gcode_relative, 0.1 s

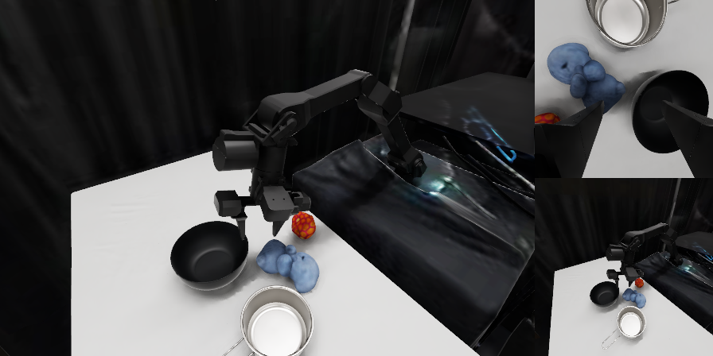R 507 6 123, 26 12 -96, 95 -21 23, 66. Camera 680 342 523, -42 -71 -57, -85 52 -2

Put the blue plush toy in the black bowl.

G91 G1 X-6.5 Y-2.4 Z2.1 A-0.2 B0.2 C7.1 S85.9
